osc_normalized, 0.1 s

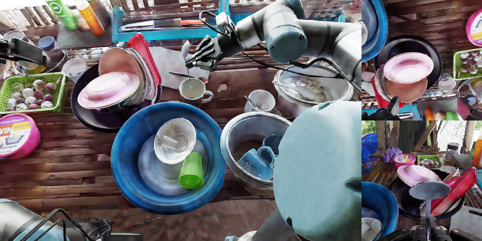R 547 5 239, -8 82 -57, 100 9 -1, 7. L 377 359 415, 46 0 -89, 2 100 1, 88. Camera 66 -17 768, 46 6 -89, 8 -100 -3

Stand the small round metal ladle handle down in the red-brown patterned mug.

[0.001, -0.001, -0.037, 0.000, 0.000, 0.000, 0.99, 0.000, 0.000, 0.000, 0.000, 0.000, 0.000, -1.00]
